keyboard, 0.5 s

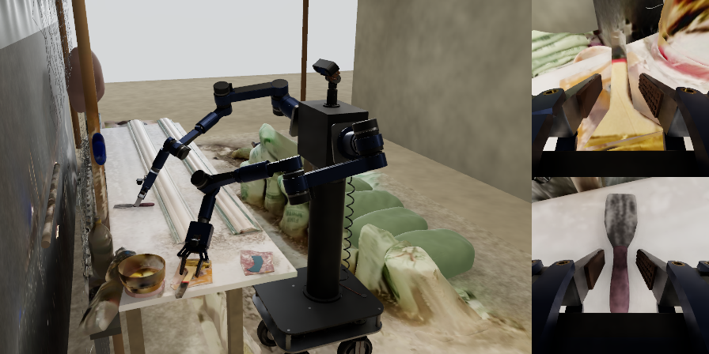R -597 860 2017, -50 86 -3, -7 -1 100, 42. L -263 862 1402, -19 67 -72, -98 -7 20, 48. Base. Camera 885, 0 34 94, 100 0 0

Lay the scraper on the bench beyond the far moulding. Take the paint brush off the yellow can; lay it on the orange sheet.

R> d17 r19 s1 z2 L> d8 r16 w21
